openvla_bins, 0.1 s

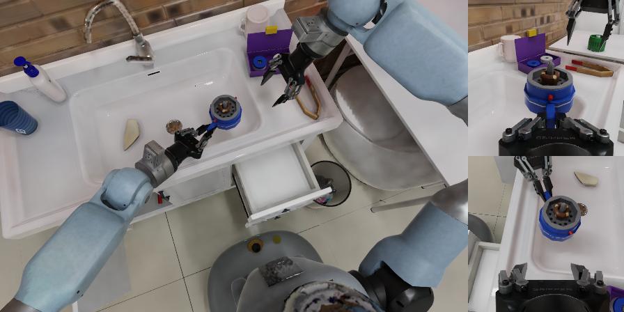R 94 -168 717, -44 40 81, -42 -88 21, 69. L -62 -84 759, 58 -53 62, 77 61 -19, 14. Camera 1339, 0 -30 -95

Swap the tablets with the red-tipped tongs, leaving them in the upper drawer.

134 127 131 135 135 117 173 128 128 128 128 128 128 0
